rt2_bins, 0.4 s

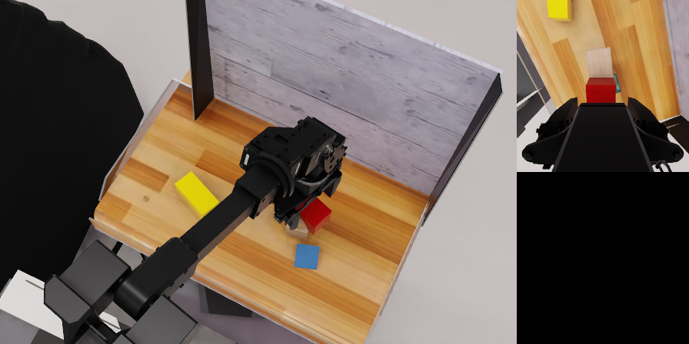R 286 -80 128, 0 -2 -100, 93 -38 1, 56. Camera -16 -154 869, 38 17 -91, 41 -91 0

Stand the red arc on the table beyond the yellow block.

0 128 128 125 128 128 128 237
